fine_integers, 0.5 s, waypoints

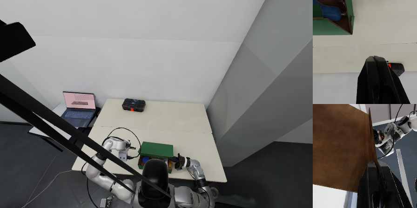R 212 -91 206, 13 97 22, -97 8 25, 2. L 260 183 269, 41 -3 -91, 8 100 1, 0. Camera -79 -15 1034, 69 4 -72, 5 -100 0
21150,-9084,20647,-8328,12478,13984,244,26000,18345,26945,1072,27111,-144,0

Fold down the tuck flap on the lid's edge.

20852,-9170,20300,-8474,12715,14135,0,25978,18195,27108,1116,27058,-205,0
